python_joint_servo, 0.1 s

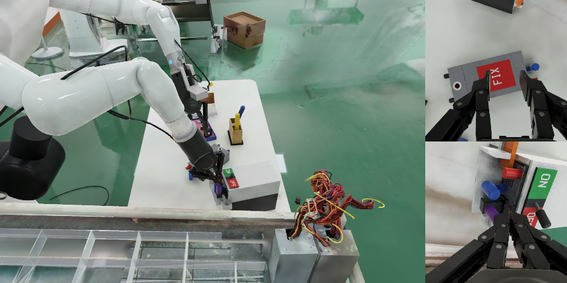R joints 104 -70 -77 62 -118 -70 15, 597 -135 153, 40 11 -91, 79 46 40, 0. L joints -94 60 64 -81 106 63 -75, 519 80 167, 33 -42 -85, -79 -62 0, 36. Camera 623 -801 876, -5 77 -64, 100 6 -1
right.servo_j([1.821, -1.222, -1.346, 1.085, -2.064, -1.215, 0.258])
right.gripper.move(0.000)
left.servo_j([-1.642, 1.046, 1.125, -1.406, 1.845, 1.093, -1.313])
left.gripper.move(0.036)

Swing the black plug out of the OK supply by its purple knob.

right.servo_j([1.802, -1.166, -1.349, 1.161, -2.072, -1.216, 0.281])
left.gripper.move(0.034)
